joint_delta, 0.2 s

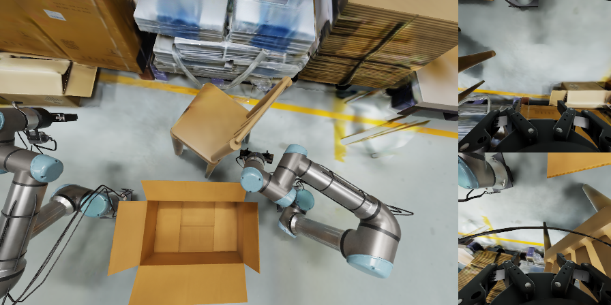R joints 148 -107 104 -90 -129 65, 231 -240 502, 55 -31 -78, 21 95 -23, 87. L joints 72 -127 111 -103 -81 -15, 372 602 539, 49 1 -87, 1 100 2, 88. Camera 3 -4 1330, 25 -12 -96, -3 -99 11

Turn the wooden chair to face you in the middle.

R686580479504358691500
